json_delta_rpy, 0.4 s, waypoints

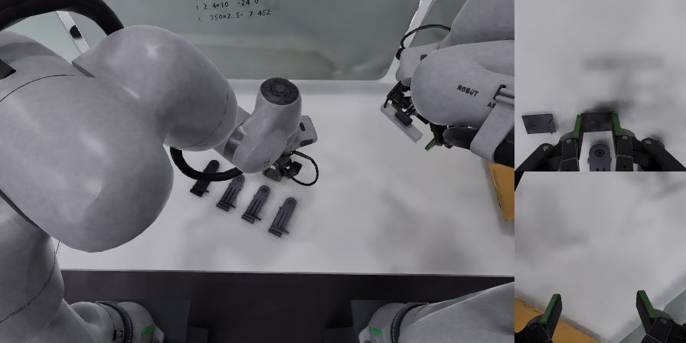R 386 -309 236, 0 0 -100, 77 63 0, 90. L 394 -31 19, 0 0 -100, -46 -89 0, 37. Camera 3 2 849, 43 1 -90, 0 -100 -1

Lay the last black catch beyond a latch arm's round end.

{"right": {"position": {"x": 0.1, "y": -0.1, "z": 0.1}}, "left": {"position": {"x": -1.4, "y": 0.2, "z": 1.6}, "rotation": {"roll": 0.0, "pitch": 0.1, "yaw": 0.0}, "grip": 0.60}}
